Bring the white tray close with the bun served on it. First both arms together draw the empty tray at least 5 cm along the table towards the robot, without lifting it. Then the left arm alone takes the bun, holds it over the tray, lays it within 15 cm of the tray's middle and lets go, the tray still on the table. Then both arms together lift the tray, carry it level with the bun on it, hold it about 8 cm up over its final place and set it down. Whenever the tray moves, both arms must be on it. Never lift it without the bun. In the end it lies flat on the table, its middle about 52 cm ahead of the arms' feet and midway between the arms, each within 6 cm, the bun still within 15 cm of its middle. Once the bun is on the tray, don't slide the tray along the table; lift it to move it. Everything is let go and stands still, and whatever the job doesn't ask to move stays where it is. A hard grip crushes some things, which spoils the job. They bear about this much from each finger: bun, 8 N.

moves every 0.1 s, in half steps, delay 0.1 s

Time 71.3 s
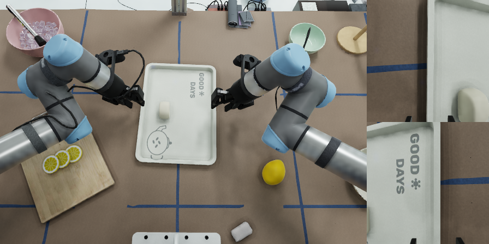C570 R533685331459591501591541496064 L461686334541591497591459495062

R544406499500500500524 L456404505500500500527
R536424498500500500524 L466422504500500500524
R524450499500500500516 L476448503502500500521
R516470499 L486466503502500500510
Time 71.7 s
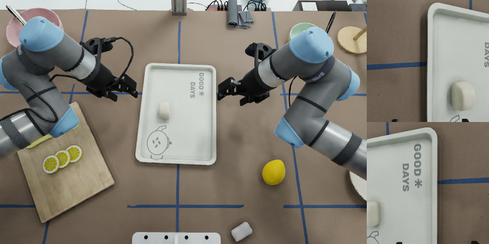C570 R537675331459591501591541496086 L456676334541591497591459495083

R510484499 L492480502
R506492502 L494490502
R504496502 L496494502
R504498502 L498496502
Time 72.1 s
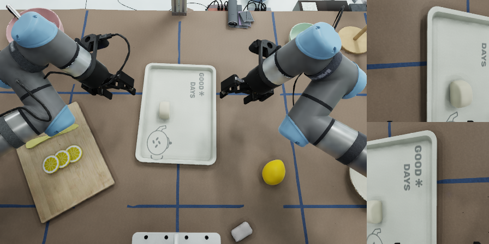C570 R539672331459591501591541496088 L455673334541591498591459495088

L498496504
hold
hold
hold
